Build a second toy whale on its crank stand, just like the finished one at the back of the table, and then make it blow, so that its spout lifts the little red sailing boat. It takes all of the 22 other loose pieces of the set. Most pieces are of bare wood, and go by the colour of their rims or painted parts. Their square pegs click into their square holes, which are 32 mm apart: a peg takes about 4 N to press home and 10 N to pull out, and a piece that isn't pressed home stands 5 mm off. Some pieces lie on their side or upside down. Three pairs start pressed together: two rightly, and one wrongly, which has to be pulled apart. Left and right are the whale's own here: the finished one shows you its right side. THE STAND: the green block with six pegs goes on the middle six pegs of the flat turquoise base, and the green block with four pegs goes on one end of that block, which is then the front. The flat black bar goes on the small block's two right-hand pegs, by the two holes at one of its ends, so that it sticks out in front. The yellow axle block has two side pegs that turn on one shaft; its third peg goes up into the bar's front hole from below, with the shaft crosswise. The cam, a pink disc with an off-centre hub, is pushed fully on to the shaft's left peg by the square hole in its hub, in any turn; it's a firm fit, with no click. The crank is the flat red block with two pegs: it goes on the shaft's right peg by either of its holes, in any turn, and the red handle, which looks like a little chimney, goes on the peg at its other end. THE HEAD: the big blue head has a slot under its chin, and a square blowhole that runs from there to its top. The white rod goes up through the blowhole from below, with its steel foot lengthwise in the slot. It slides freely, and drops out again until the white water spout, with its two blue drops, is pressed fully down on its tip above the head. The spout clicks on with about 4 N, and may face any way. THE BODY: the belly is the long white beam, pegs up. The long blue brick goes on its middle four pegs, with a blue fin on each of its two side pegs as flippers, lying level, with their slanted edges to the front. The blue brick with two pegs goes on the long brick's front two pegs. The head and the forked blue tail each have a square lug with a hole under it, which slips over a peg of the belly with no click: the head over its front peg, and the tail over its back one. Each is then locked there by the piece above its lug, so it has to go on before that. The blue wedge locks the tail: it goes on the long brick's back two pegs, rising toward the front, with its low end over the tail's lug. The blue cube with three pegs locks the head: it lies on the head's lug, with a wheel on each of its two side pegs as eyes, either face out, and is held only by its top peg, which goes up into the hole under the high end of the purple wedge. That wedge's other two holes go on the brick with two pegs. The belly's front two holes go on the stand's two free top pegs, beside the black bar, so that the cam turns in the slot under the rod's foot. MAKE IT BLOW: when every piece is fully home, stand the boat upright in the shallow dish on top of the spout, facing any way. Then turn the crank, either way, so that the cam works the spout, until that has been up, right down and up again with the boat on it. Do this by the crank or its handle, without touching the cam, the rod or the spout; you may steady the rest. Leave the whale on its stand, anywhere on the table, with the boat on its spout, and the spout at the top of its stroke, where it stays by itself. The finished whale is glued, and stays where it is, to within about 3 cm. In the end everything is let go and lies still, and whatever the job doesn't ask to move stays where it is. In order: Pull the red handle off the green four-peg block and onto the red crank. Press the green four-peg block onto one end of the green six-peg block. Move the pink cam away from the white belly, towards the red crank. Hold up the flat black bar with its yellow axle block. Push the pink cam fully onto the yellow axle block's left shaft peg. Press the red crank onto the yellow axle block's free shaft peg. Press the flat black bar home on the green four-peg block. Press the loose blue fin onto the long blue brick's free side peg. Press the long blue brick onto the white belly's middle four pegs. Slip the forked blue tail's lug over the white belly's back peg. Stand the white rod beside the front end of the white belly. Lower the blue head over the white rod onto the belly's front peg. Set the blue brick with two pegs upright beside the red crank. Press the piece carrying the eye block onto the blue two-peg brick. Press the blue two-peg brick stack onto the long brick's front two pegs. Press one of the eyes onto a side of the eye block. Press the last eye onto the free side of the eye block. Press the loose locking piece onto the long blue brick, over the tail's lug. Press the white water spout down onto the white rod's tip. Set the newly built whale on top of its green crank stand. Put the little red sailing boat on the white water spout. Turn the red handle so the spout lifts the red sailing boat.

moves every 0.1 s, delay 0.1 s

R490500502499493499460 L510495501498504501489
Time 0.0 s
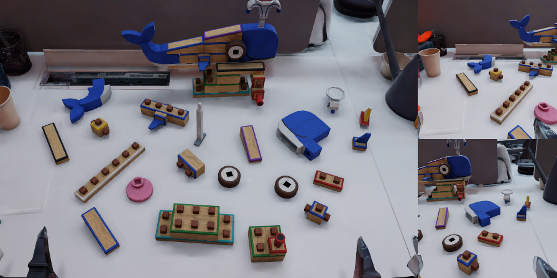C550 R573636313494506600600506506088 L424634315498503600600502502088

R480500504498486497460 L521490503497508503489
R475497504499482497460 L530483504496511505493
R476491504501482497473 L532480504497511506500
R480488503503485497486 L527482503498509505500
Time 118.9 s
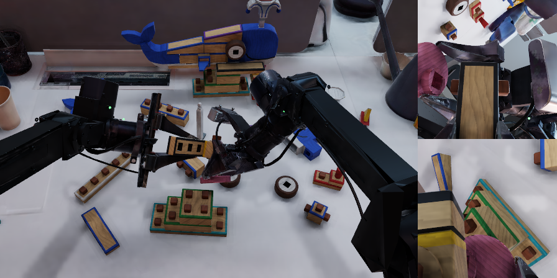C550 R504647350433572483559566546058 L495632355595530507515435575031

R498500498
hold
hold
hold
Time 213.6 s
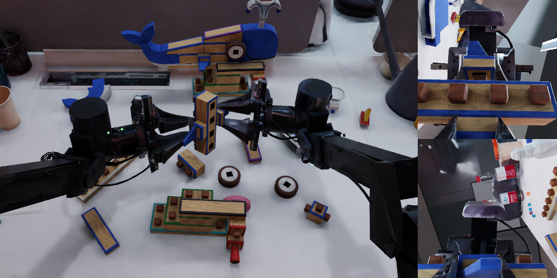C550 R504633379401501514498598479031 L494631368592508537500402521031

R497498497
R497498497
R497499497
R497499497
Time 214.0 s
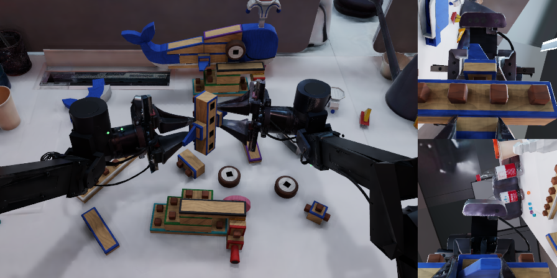C550 R503633378401501513498598479031 L494631368592508537500402521031

R498499498
R499499498
hold
R500499498
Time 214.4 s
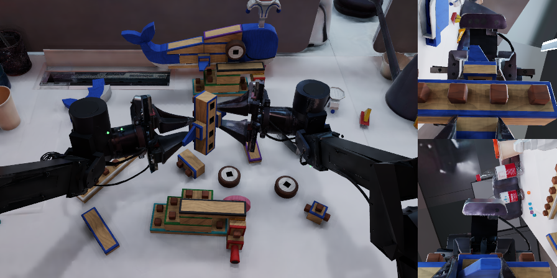C550 R503633378401501514498598479031 L494631368592508538500402521031

R500499498
R499499498
hold
hold
hold
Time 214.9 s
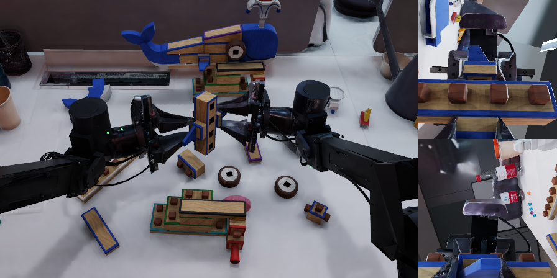C550 R503633378401501514498598479031 L494631368592508537500402521031

R491498489500496501490 L500501503500499500490
R482496479500491501490 L499502506500497501490
R476495472500487501490 L499502508500495501490
R471494467500484501490 L499504511500493501490
R471494464500482501490 L499504512499493501490
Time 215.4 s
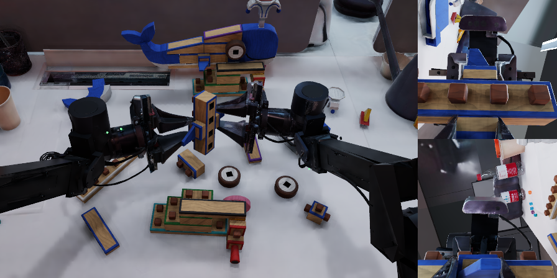C550 R502632377401501514498598479031 L493631368592508537500402521031

R469494461501480501490 L499504513499492501490
R470494461501480501490 L499504513500492501490
R471494462501481501490 L500504512500492502490
R479496472500486501490 L500503508500495501490
R486498480500490501490 L501502505500496501490
R489498484500492501490 L501501503500498500490
R493499489500494500490 L501501502
R497499493499496500490 L502500500500500500490
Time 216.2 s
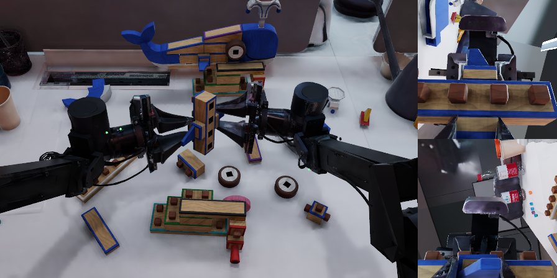C550 R502632377401501514498598480031 L493631368592508537500402521031

R499500496499498500490 L502500499
R501500499499499500490 L502499498500501500490
R502501501499500500490 L502499498
R504501503499501500490 L502499497500502500490
R506501505499502500490 L502499496
R506501505 L502499496
R503501503 L502499497
R501501501499501500490 L501500499500501500490
hold
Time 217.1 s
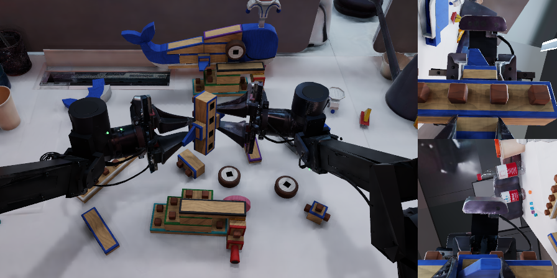C550 R502632377401501514498598479031 L494631368592508537500402521031

R502501502
R502501502
R502501502
R501500502
R501500502
R501500502
R501500502
hold
R500500501500500500514
R500500501500500500509
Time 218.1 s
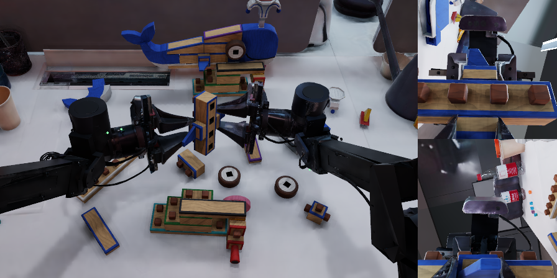C550 R502632377401501514498598479033 L494631367593508537500402521031

R500500501500500500506
L498500504
L498500504
L498501504
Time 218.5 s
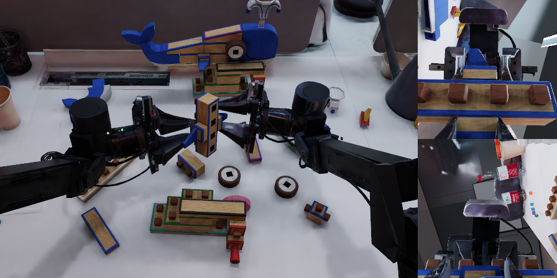C550 R502632377401501515497598479040 L494631367593508535501402521031

R510501497 L498501503
R519501495 L499500501
R529500494 L499500501
R532497493
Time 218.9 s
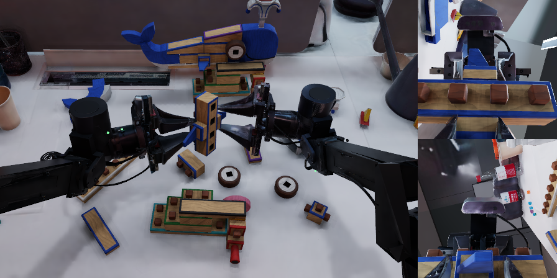C550 R509633377401501516497597477040 L494631367593508536500402521031

R531497490503499497500
R528499489504499494500
R527501485506499487500 L490502497500498504490
R527505482507500482500 L480504494501495509490
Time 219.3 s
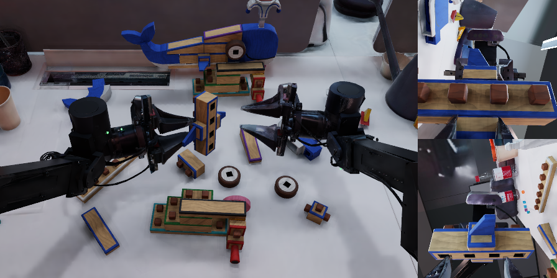C550 R520632374402508517504598481040 L493631367593509537502402521031

R528506479508500480500 L473507491502493515490
R529508479509501479500 L470510491502492518490
R529509478508501479500 L470514489502492520490
R528507479508501479500 L471516488501492520490
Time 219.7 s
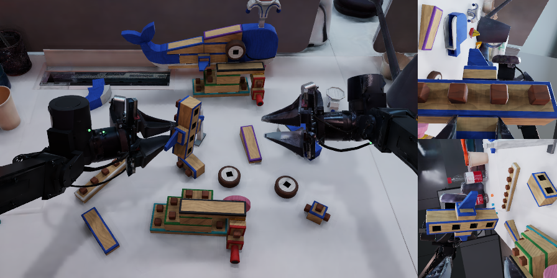C550 R532633368407531521529595489040 L482632364585526547519404518031

R528505479509500479500 L470516488501492520490
R528504480509500479500 L470515488502492520490
R529505479508500480500 L470515488502492520490
R529507479507501480500 L469514489502491520490
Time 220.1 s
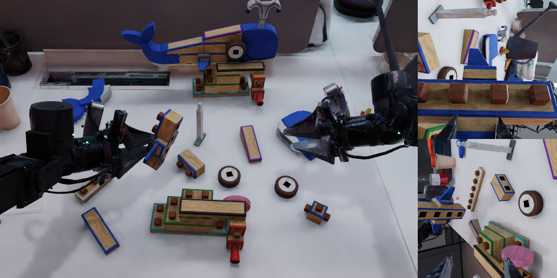C550 R543634361419551527553585499040 L471636360570543556541411518031

R529507479506501479500 L469514490501491520490
R529506480507501479500 L469515491501491520490
R529506480507501480500 L468516493501492520490
R530506480507501480500 L467517495501492520490
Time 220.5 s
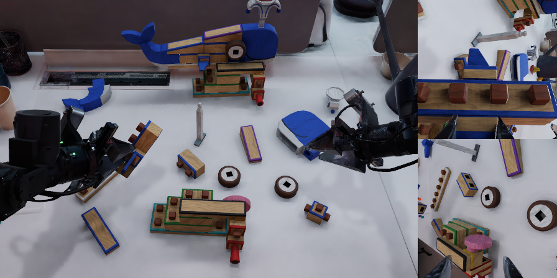C550 R554635354435568535574567505040 L460639357551557565560423521031

R529506481506501480500 L468517499502491520490
R529505481506501479500 L469518501502491520490
R530506481506501479500 L469518505502491520490
R530506481507501480500 L470517508502491520490
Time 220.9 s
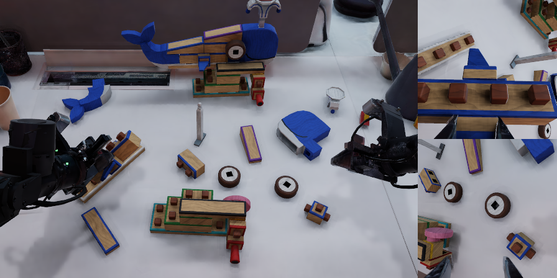C550 R565636347456579543589545509040 L448645357528565571574439526031

R530505483507501480500 L472518512502491520490
R530504484508501479500 L472520514502491520490
R530504484507501479500 L472519515502491520490
R530504484507501480500 L474518516503491520490
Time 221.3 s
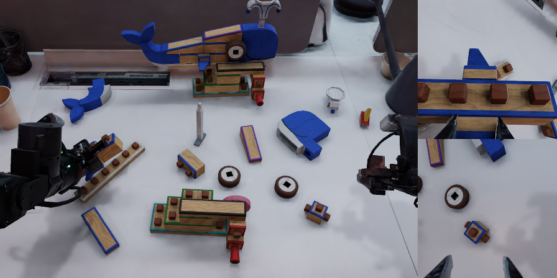C550 R576637340478583551597520510040 L437651362504567574584458534031

R526503487506501483500 L475517516503491521490
R522503489505501485500 L474516516503490521490
R512503495503500491500 L474515516503490520490
R505503498501500496500 L475514515504491519490
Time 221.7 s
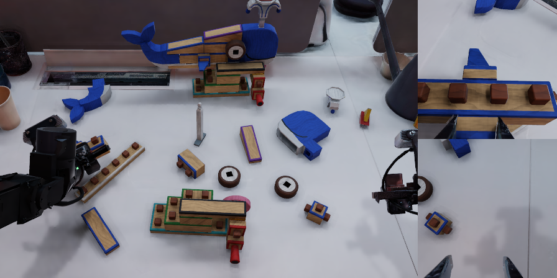C550 R584637336494582557600501509040 L428658367479563575588479542031

R500502500 L483508510503494513490
R500502500 L487508508503494511490
R500503500 L488509507502494511490
R499503500 L488510506502494511490
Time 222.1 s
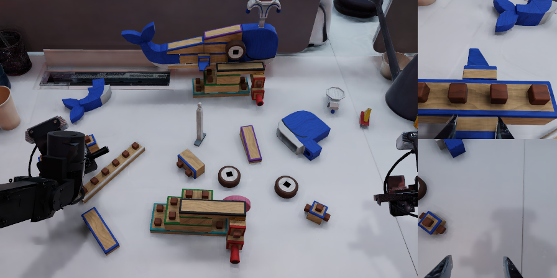C550 R585637336495582558600500509040 L423662371466556575588491547031

R499502500 L489507505502495509490
L493503503502496506490
L496504501501498503490
L497506501500498502490
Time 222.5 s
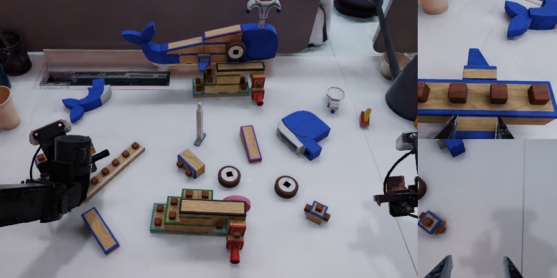C550 R585637336495582557600500509040 L421663373459552575587497549031

L497509500
L496511499500498502490
L496509500500498502490
L496507499500498502490
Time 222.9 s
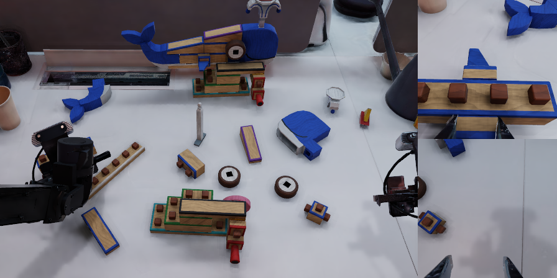C550 R585638336495582557600500509040 L421666373459552575587497549031

L496505498
L497502498
L497503497
L496504497
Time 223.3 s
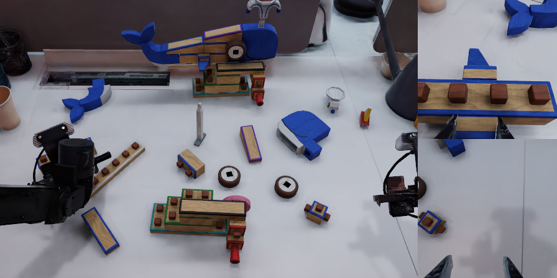C550 R585638336495582557600500509040 L421666374459551575587497549031

L496504497
L498503498
L499501499
hold
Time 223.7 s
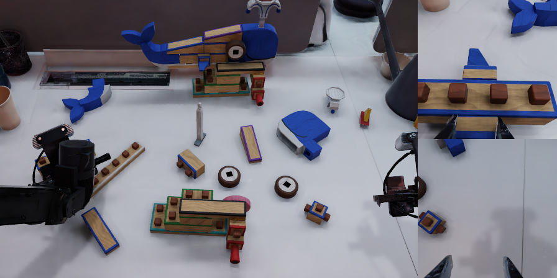C550 R585638336495582557600500509040 L420667373457551574586499551031

hold
hold
L500503500
L500506500
L500506500
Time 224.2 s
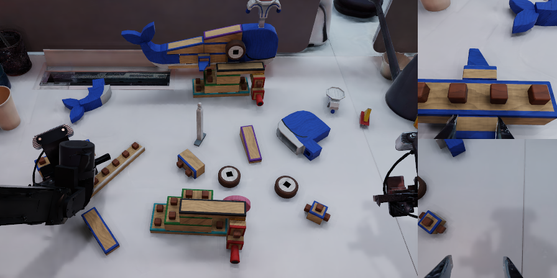C550 R585638336495582557600500509040 L420668373457551574586499551031

L500506500
L500505500
L500504500
hold
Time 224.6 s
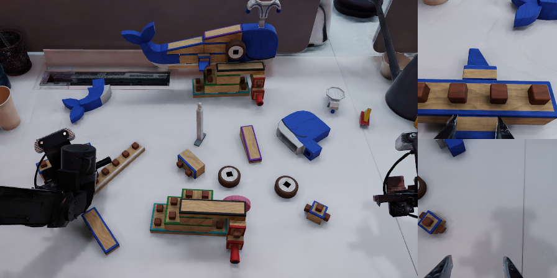C550 R585638336495582557600500509040 L420670373457551574586499551031

hold
hold
L501500500500500501514
L501500500500500501512
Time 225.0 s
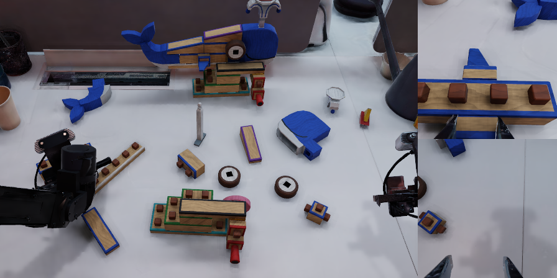C550 R585638336495582557600500509040 L420670373457551574586499551033

L500500500500500500508
hold
L502501500
L502501500
L506496491
L510489482
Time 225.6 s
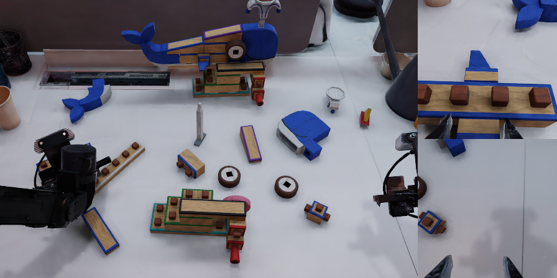C550 R585638336495582557600500509040 L420670372456551574586500551042

L507487483496507501500
L501488490493512502500
L497493495490517503500
L497495497489520504500
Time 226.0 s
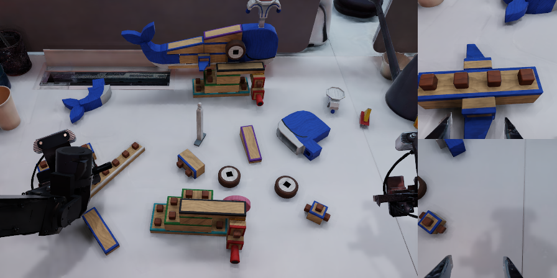C550 R585638336495582557600500509040 L422666368465556576592503540042

L496496498488521504500
L496496499488521504500
L496495501489521504500
L497495501489521504500
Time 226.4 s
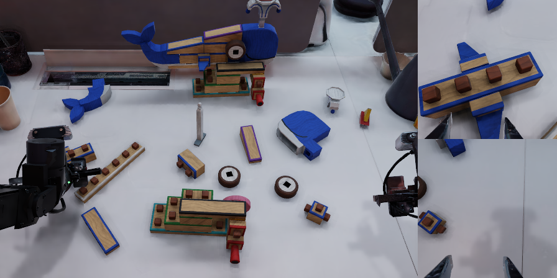C550 R585638336495582557600500509040 L420664368482566573598511515042

L496496501489521504500
L496497501489521504500
L496497501489521503500
L497499500488521503500
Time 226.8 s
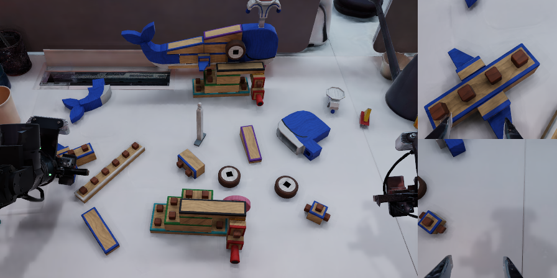C550 R585638336495582557600500509040 L417662369496574567598515489042

L497501498488521503500
L497501498488521503500
L496501499488521503500
L496501499488521503500
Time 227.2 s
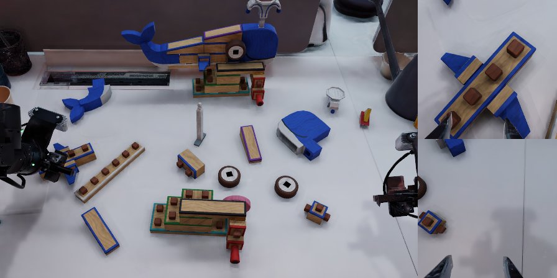C550 R585638336495582557600500509040 L415662370508583555592516463042

L497501498488521503500
L497500497488521502500
L497500497488521502500
L496501496488521502500
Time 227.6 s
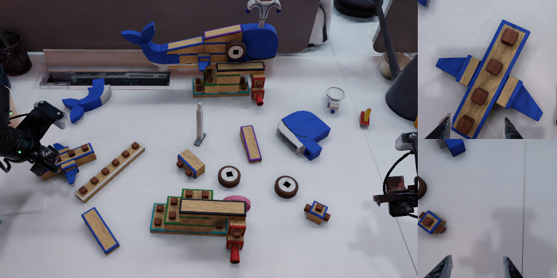C550 R585638336495582557600500509040 L412661372516590541579513440042

L497502496487521502500
L497501496487521501500
L497502495487521501500
L498503494487520501500
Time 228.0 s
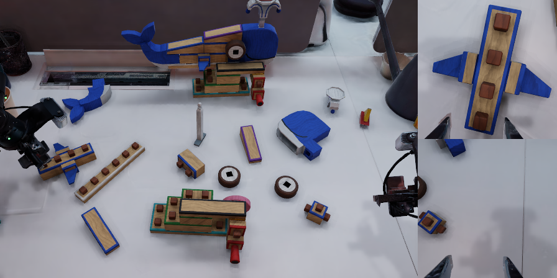C550 R585638336495582557600500509040 L409661373520595523561506421042

L500506494491513500500
L502508493494507499500
L503507496497503499500
L502506498
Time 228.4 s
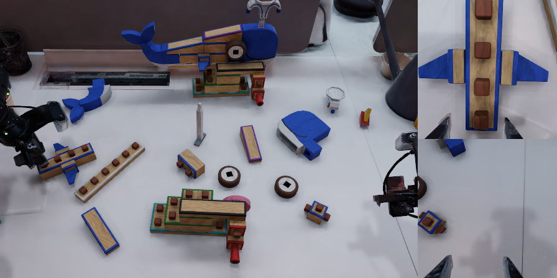C550 R585638336495582557600500509040 L409664373522597513551500414042

L502507499
L502505499
L501503498
L501501498
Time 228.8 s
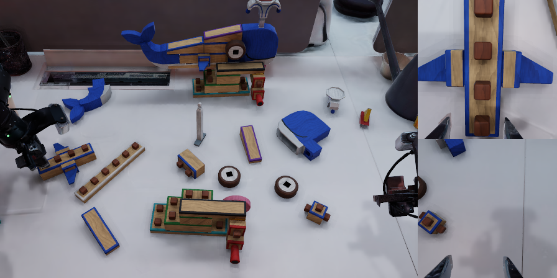C550 R585638336495582557600500509040 L409666373522597513551500414042

L501500498
L501500498
L502500498
L502500498
L501500498
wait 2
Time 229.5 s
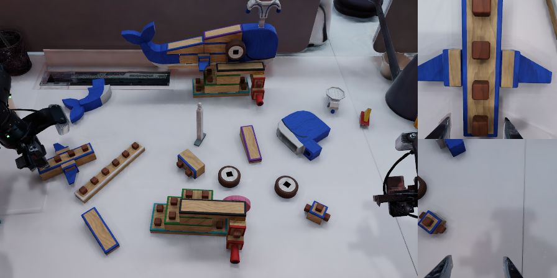C550 R585638336495582557600500509040 L409666372522597512551499414042

hold
hold
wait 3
L502507501
L504514502
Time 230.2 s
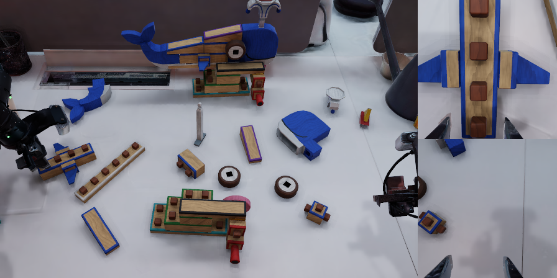C550 R585638336495582557600500509040 L410667372523597512551498414042

L503515504
L503508505
L502508503
L502509503
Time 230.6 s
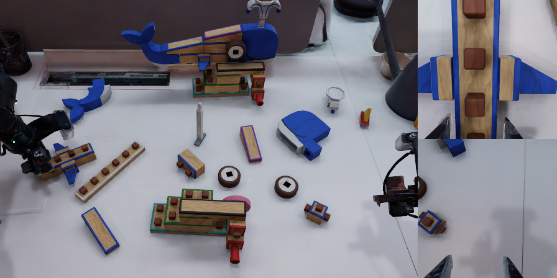C550 R585638336495582557600500509040 L411671373523597512551499414042

L502510503
L502508503
L502509503
L502509503
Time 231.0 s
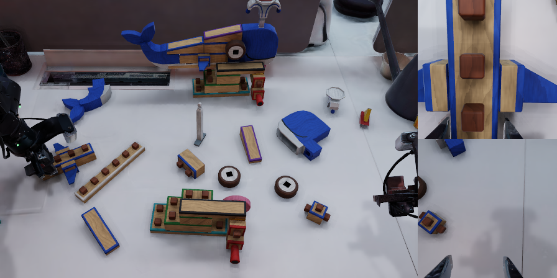C550 R585638336495582557600500509040 L411673373523597512551499414042

L501509502
L500505502501500501477
L500503502501499501477
L500501502500499501487
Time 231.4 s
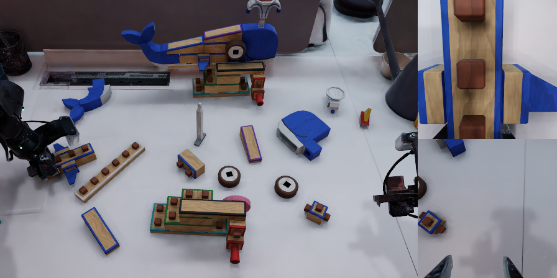C550 R585638336495582557600500509040 L412675373523596512551499414031

L500501502500500501488
L500501501500500501488
L499501501500500501488
hold
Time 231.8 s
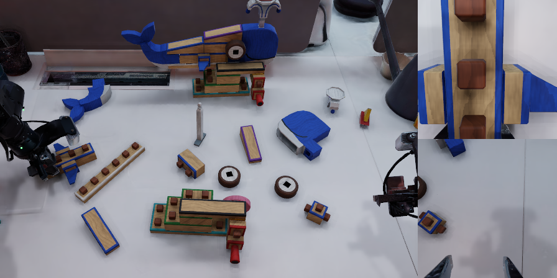C550 R585638336495582557600500509040 L412675373523597512551499414031

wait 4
L500491500
L501480499
L514472495500495499490
L525468492500489498490
L536472492501486498490
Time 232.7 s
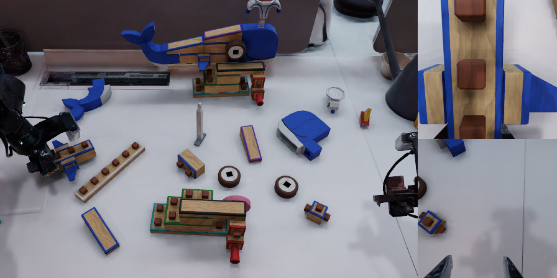C550 R585638336495582557600500509040 L415669372520597512555499417031

L538479492501485498490
L531486494501486498490
L529489495502486498490
L528490495502486498490
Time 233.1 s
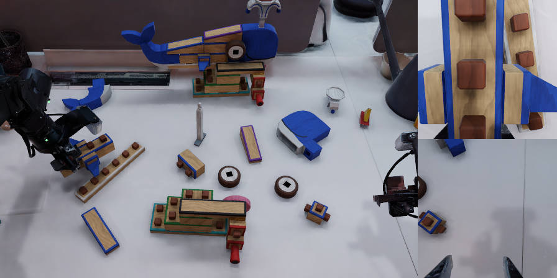C550 R585638336495582557600500509040 L429665369519597515568498426031

L524491496502488499490
L516491499502492499490
L512495499502493499490
L511497499502494499490
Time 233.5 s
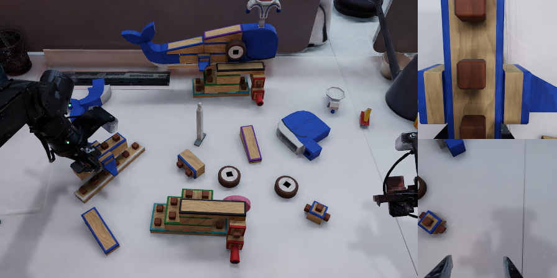C550 R585638336495582557600500509040 L436664368517597517575499434031

L510497499502494499490
L512496500502495499490
L507495501502497499490
L503497501502498499490
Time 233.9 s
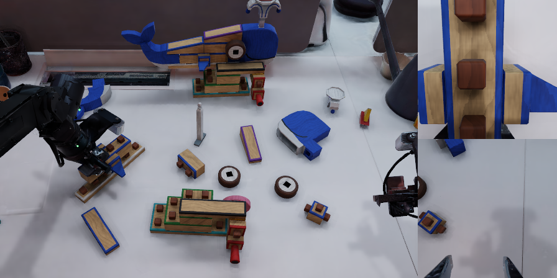C550 R585638336495582557600500509040 L440666367515597518579499438031

L500500501
L500501501
L501501502
L501500502
